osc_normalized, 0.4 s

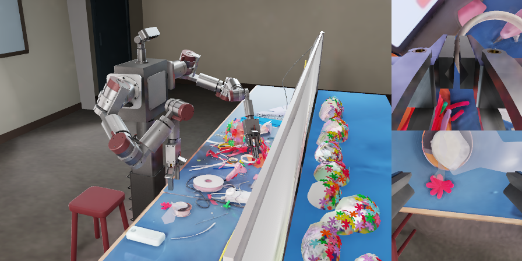R 290 -415 138, 0 0 -100, 12 -99 0, 81. L 540 124 87, 29 -45 -85, -85 -53 0, 4. Camera 842 -1681 888, -32 88 -34, 94 34 0

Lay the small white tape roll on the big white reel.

[0.000, 0.000, 0.000, 0.000, 0.000, 0.000, -1.00, -0.157, -0.261, 0.443, -0.001, -0.001, -0.050, 1.00]
